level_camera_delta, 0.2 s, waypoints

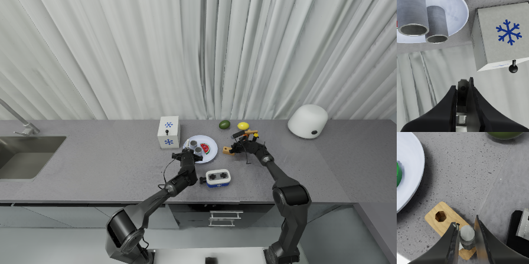R 199 745 578, -32 71 63, 89 -1 46, 13. L -73 644 479, -10 45 89, -98 -20 -1, 9. Camera 822, -2 73 68, 100 2 0

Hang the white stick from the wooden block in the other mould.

R500500500500500500487 L497481508511511527491
